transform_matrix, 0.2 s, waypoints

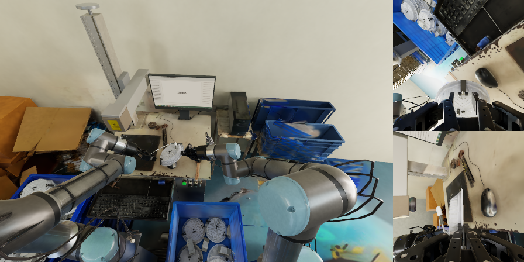R 449 130 200, 22 84 -50, -13 -48 -87, 5. L 411 296 194, 14 -72 -68, 67 57 -47, 36. Camera -64 26 952, 68 4 -73, 8 -100 1
right matrix: 0.966 -0.129 0.223 0.449 -0.257 -0.485 0.836 0.130 0.001 -0.865 -0.502 0.200; gripper: 0.005
left matrix: -0.728 0.672 0.136 0.411 0.395 0.573 -0.718 0.296 -0.561 -0.469 -0.682 0.194; gripper: 0.036

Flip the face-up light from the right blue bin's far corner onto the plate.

right matrix: 0.966 -0.127 0.224 0.449 -0.258 -0.485 0.836 0.130 0.002 -0.865 -0.501 0.201; gripper: 0.000
left matrix: -0.727 0.673 0.137 0.408 0.395 0.574 -0.718 0.289 -0.561 -0.468 -0.683 0.180
